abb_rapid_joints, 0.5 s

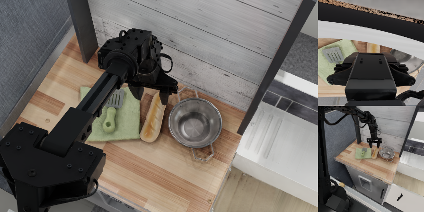R joints 8 28 0 -7 64 -1, 370 26 53, -5 -16 -99, 21 -97 15, 43. Camera 89 -133 761, 35 18 -92, 46 -89 0
MoveAbsJ [7.7,27.5,0.3,-6.9,63.8,-0.6], vmax, fine, tool0;
g_MoveTo 43.1;

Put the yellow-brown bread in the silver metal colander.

MoveAbsJ [7.7,27.2,-0.7,-7.6,63.5,-1.2], vmax, fine, tool0;
g_MoveTo 43.0;
